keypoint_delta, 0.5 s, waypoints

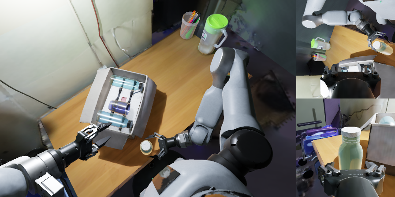R -10 868 77, -90 41 -15, -16 0 99, 92. L -134 530 102, 54 64 55, -19 73 -66, 57. Camera 963, 0 92 39, 100 0 0

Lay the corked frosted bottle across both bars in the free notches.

R500500501493501541506500459 L500500500500503497501496503
